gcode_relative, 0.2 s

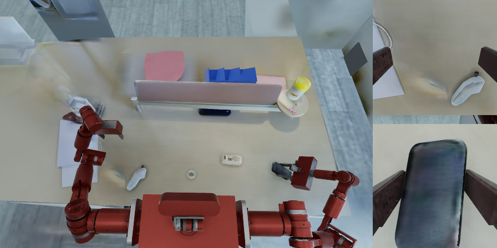R 263 -508 55, 26 53 -81, 89 -45 -1, 59. L 399 407 184, 2 -1 -100, 0 -100 1, 94. Camera 16 3 1213, 41 1 -91, 2 -100 -1

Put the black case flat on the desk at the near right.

T1 G91 G1 X-14.0 Y0.9 Z-21.3 A-0.1 B-0.2 C1.3 S47.6
